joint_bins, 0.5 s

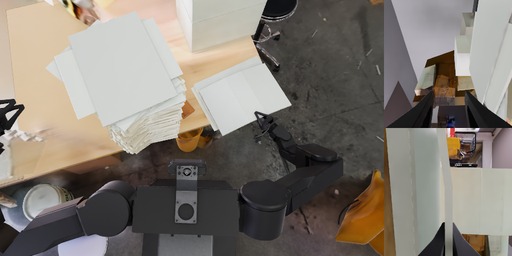R joints -38 50 102 -59 9 -59 -25, 439 -309 73, 72 69 -5, 3 4 100, 5. L joints 110 -110 -83 96 -5 -27 72, 256 481 565, 56 -83 0, 0 0 -100, 34. Camera 0 -14 1223, 30 1 -95, 3 -100 0

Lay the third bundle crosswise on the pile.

80 180 131 46 149 173 157 0 128 128 128 128 128 128 128 89
